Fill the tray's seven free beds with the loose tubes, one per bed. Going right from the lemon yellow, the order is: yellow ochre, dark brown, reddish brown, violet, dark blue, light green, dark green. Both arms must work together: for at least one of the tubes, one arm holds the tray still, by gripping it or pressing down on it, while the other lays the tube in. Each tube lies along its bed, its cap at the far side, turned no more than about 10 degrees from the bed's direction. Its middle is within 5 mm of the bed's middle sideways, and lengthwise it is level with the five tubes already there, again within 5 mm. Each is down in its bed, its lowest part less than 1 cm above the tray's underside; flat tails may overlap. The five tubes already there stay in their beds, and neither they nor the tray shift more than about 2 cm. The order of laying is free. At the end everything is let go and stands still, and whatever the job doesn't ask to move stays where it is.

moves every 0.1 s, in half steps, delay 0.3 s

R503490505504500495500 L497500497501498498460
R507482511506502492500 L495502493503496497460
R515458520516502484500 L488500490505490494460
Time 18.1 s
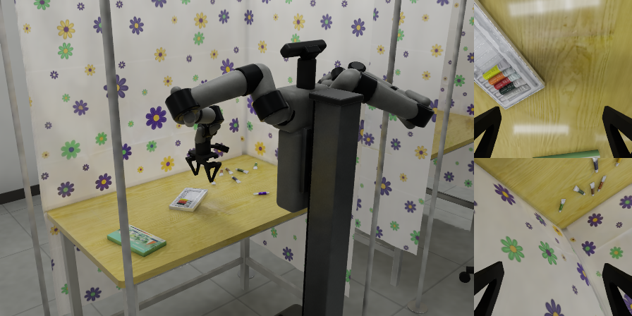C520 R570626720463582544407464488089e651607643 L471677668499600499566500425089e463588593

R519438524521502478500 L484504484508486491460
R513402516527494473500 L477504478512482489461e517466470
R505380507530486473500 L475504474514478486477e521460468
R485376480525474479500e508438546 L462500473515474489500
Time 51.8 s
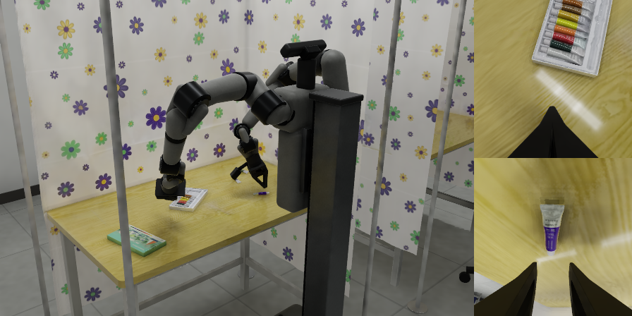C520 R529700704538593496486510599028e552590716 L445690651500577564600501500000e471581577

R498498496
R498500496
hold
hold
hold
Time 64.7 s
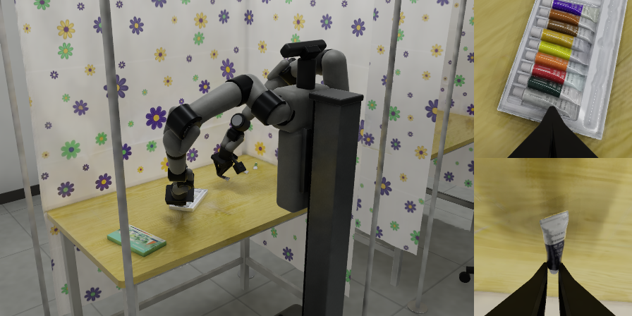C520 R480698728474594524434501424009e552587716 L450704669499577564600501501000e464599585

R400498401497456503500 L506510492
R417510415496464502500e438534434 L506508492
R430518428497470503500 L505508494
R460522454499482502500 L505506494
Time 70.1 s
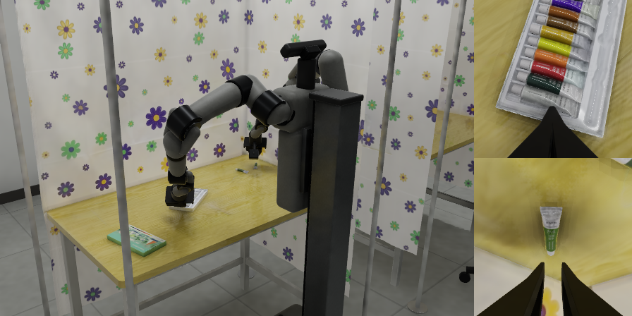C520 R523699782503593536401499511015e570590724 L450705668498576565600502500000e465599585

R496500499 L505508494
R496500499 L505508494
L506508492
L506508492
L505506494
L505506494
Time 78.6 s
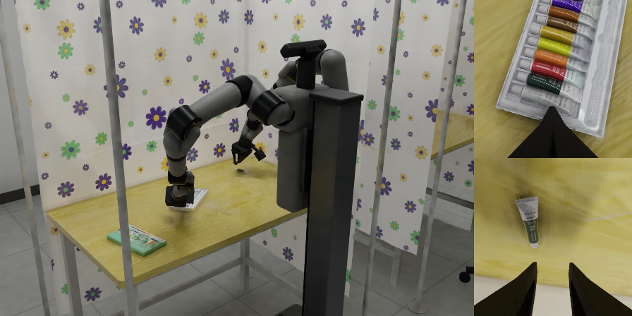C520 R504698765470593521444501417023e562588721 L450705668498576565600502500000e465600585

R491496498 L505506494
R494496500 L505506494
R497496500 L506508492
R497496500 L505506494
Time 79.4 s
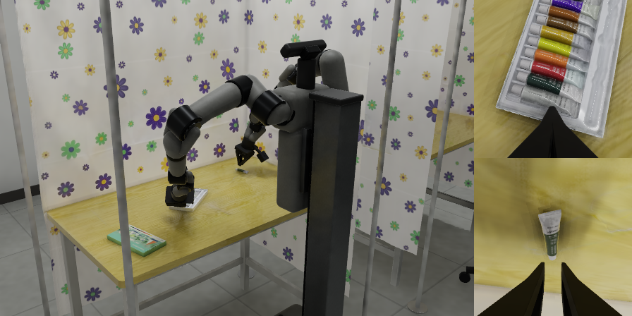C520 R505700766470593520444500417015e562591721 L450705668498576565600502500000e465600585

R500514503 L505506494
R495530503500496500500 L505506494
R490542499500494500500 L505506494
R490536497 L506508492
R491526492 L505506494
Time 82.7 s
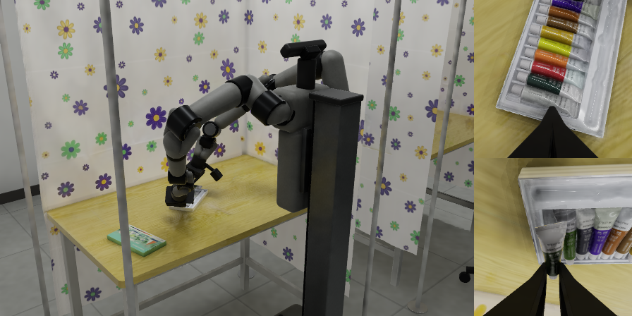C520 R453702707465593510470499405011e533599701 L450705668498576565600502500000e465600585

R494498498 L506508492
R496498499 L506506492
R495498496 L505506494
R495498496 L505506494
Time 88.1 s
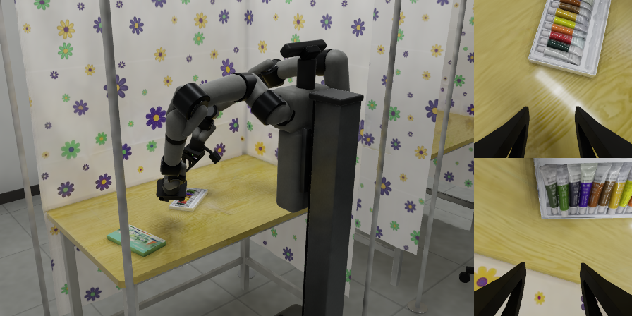C520 R452683707466594510470500405049e536585702 L446691652500577564600500500040e471582578

done
